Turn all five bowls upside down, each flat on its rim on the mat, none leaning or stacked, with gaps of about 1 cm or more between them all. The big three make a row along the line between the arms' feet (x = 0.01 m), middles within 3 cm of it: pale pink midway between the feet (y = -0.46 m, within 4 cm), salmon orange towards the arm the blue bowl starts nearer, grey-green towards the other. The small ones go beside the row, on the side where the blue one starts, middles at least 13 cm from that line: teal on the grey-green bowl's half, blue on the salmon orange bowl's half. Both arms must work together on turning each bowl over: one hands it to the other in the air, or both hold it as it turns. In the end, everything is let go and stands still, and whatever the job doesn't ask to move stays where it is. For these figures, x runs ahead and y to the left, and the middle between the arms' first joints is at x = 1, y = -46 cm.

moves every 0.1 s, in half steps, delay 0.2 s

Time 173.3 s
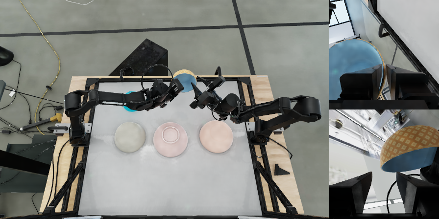C565 R529684372438487577440571463037 L515710376567543560450586495006

R504480488 L516510512520510513496
R502474491500498500500 L519512512525512514496
R501476493 L515508510521512512496
R499478492 L516508512521510512496
R498474493500498500500 L519510515525512514496
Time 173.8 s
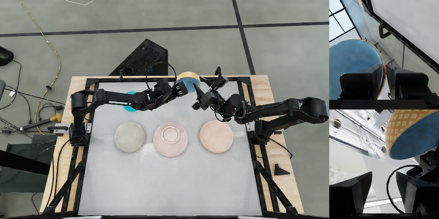C565 R530679369437488576441571462037 L519714379569540561440578518006

R498476496 L514510511520510513496
R500478497 L514510511520510513496
R499478494500498500500 L517512514525510514496
R501482496 L513508510520508510496
R500492497 L513506510517508511496
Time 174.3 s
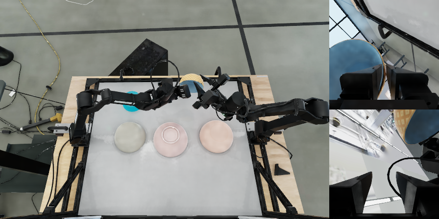C565 R529674368436488576441571461037 L523717382570536561434565537006

L517510514522510514496
L514508508519508512496
L514508508520508510496
L517510511523510513496
L513506510520508510496
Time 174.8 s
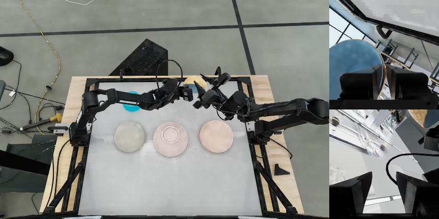C565 R529673368435488575441571461037 L526719385571533562431553550006

L514506511519508512496
L519510512523508513496
L514506508517506511496
L513508510519506512496
L517510514525508514496
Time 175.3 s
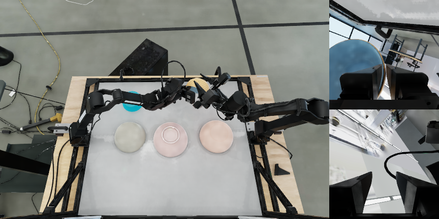C565 R529673368435488575441571461037 L530722387572530562431533564006

L513508510520506510496
L513506510520506510496
L516506512523508513496
L514506508519506512496
L511508509517506511496
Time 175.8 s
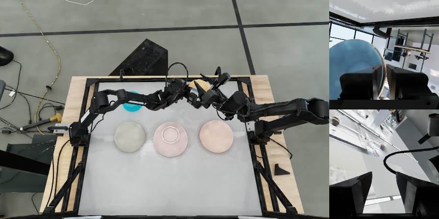C565 R529673368435488575441571461037 L533724390573527563432513573006

L513508513520506510496
L513510510520506513496
L514506508517504511496
L514504508517504508496
L512508507515504510496
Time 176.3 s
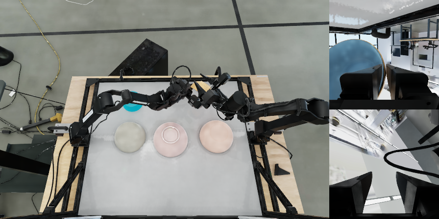C565 R529673368435488575441571461037 L536727392574524563436496576006

L509506507515504510496
L506502505509504505496
L505500504508502503496
L506504505509502505496
L508504503511502506496
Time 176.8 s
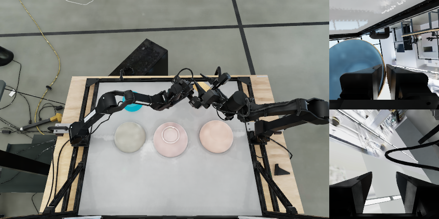C565 R529673368435488575441571461037 L538729394574522563439484577006

L506502505511502506496
L506502505509502507496
L506502505509502507496
L505502504508502503496
L505502504506502502496
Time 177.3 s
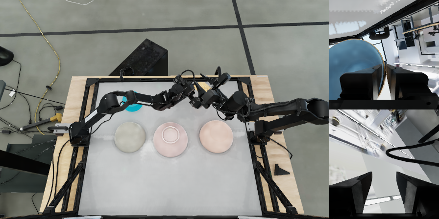C565 R529673368435488575441571461037 L540730394574521564442474577006

L506502505509502505496
L508502503511502506496
L506502505511502506496
L508502506509502505496
L508502503508502506496
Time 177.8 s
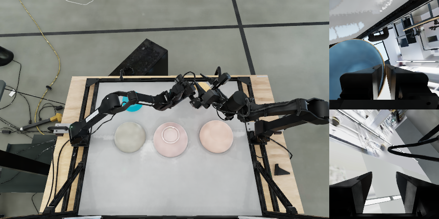C565 R529673368435488575441571461037 L541731395574519564444466575006

L504502501
hold
hold
hold
hold
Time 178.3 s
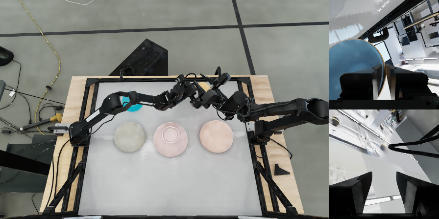C565 R529673367435488575441571461037 L542732396574519564445461574006

L497508500498500496496
L497514500498500493496
L496514502498500493496
L496516502497500495496
L496514502497498495496
L498512503
L499508502497500498496
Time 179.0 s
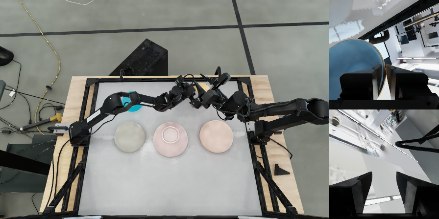C565 R529673367435488575441571461037 L542735396575516564443466575006

L499506502
L497508500498500496496
L497510500498498496496
L497510500498498496496
L499510502
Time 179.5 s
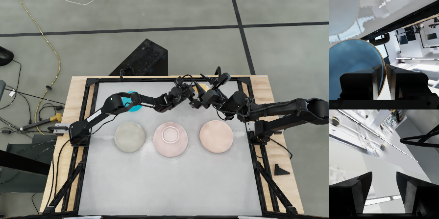C565 R529673367435488575441571461037 L541737396575515564442469575006

L498508503498500496496
L497510500
L497512500498500496496
L499510502498500496496
L497512500498500496496
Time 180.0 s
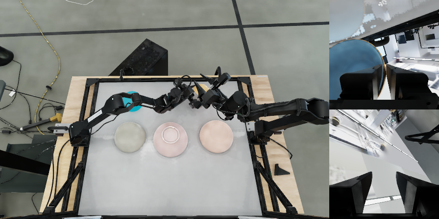C565 R529673367435488575441571461037 L541738397575514565440473575006

L497512500
L498508499
L500506500
L499508502
L498506499
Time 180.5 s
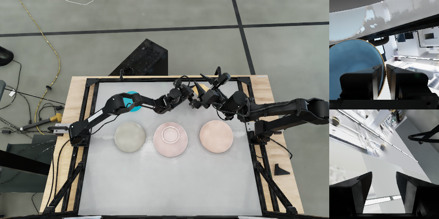C565 R529673367435488575441571461037 L540739397576512564439475576006

L498506499
L499508502
L498506499
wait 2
L491504493497500500540
L481504485497500500540
L478502480497500498540
L480488480498500496537
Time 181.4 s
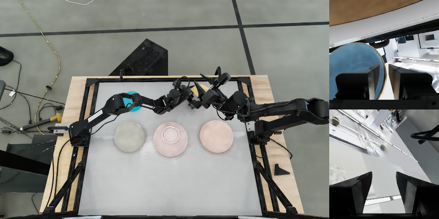C565 R529673367435488575441571461037 L538743395575516564441474576033

L480490484498498496523
L480492484498498496511
L481488482497498495500
L481490482
L483494486494498498500
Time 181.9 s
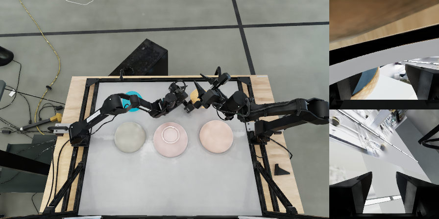C565 R529673367435488575441571461037 L533743390575516564440477576070

L487500487490500497500
L491506493478496498500
L492514491470496502500
L497508495478496503500
L496508492476496504500
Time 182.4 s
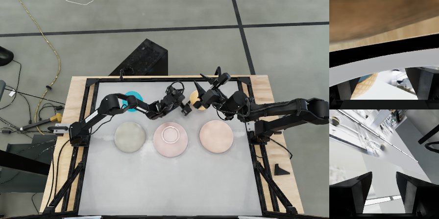C565 R529673367435488575441571461037 L529746387573527563438486577070

L495512493471494508500
L493510489470494509500
L491504488475494509500
L488498483481496511500
L485492480484498510500
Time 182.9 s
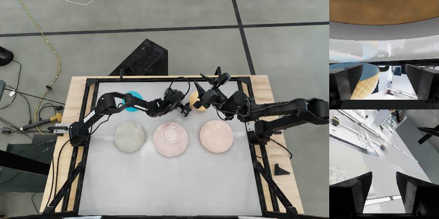C565 R529673367435488575441571461037 L526751385566547558435498576070

L483492479486500512500
L488492483487500510500
L490490487487500513500
L492486491485500516500
L492476491490500510500
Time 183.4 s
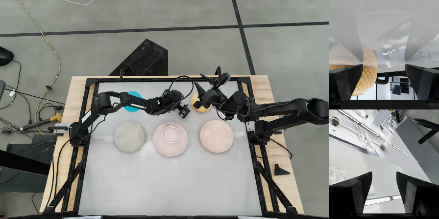C565 R529673367435488575441571461037 L522752380559562551435499576070

L493466492
L492466491
L492464491
L492464491
L492464491
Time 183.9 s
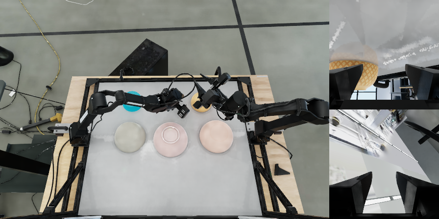C565 R529673367435488575441571461037 L519747377556568548435499576070

L492466491
L494470495498498499500
L497480500
L503486500
L504490501
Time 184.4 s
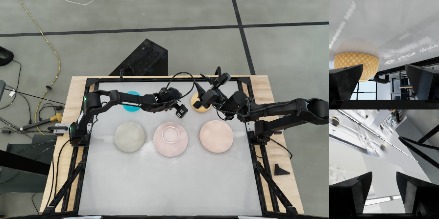C565 R529673367435488575441571461037 L516742375555569548434500575070

L504490501
L503490502
L503490502
L503492500
L502494501
hold
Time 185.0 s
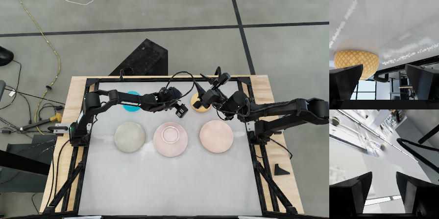C565 R529673367435488575441571461037 L517741375555568548434500575070

hold
hold
hold
hold
hold
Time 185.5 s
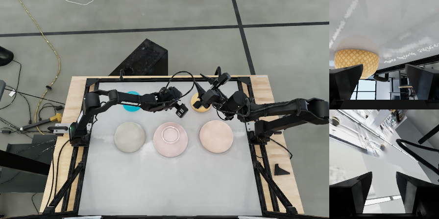C565 R529673367435488575441571461037 L517741375556568548434500575070

hold
hold
hold
hold
hold
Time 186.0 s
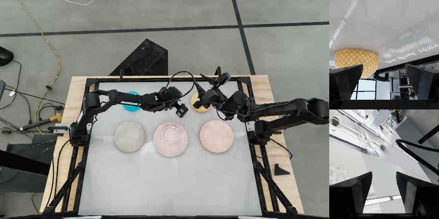C565 R529673367435488575441571461037 L517741375556568548434500575070

hold
hold
hold
hold
hold
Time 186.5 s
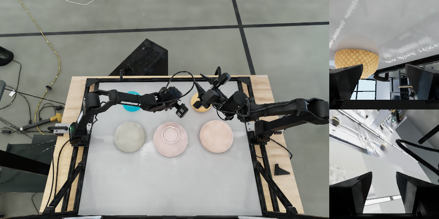C565 R529673367435488575441571461037 L517741375556568548434500575070

done
